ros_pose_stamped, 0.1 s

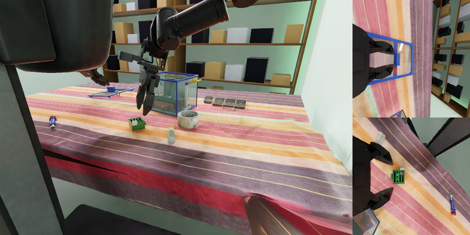R 257 -66 61, -21 22 -95, 73 69 0, 80. L 601 365 77, 66 -23 -71, -20 -97 12, 34. Camera -361 -415 321, 88 28 -38, 31 -95 0
right_pose: {position: {x: 0.2567, y: -0.0659, z: 0.0613}, orientation: {x: -0.390, y: -0.908, z: -0.060, w: 0.141}}
right_gripper: {position: 0.0796}
left_pose: {position: {x: 0.6010, y: 0.3649, z: 0.0766}, orientation: {x: 0.923, y: -0.071, z: 0.367, w: 0.095}}
left_gripper: {position: 0.0339}

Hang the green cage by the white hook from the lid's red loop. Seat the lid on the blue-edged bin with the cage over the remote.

right_pose: {position: {x: 0.2570, y: -0.0639, z: 0.0612}, orientation: {x: -0.392, y: -0.907, z: -0.061, w: 0.143}}
right_gripper: {position: 0.0797}
left_pose: {position: {x: 0.6010, y: 0.3648, z: 0.0767}, orientation: {x: 0.923, y: -0.071, z: 0.367, w: 0.095}}
left_gripper: {position: 0.0344}
